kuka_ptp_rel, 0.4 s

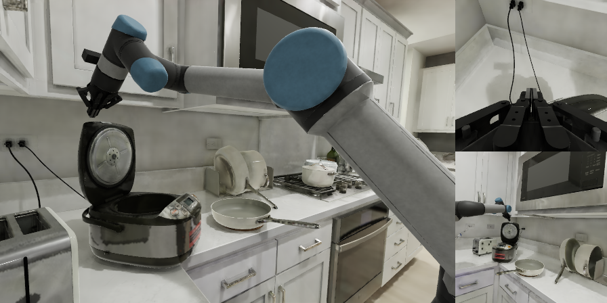R joints -155 -47 38 -127 -93 3, 787 497 441, 67 25 -70, 35 -94 0, 1. Camera -21 568 393, 80 -59 -9, -59 -81 3

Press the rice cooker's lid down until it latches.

PTP_REL {A1 -0.75, A2 -0.93, A3 4.67, A4 -3.23, A5 1.87, A6 -1.61}
GRIP(0.0)
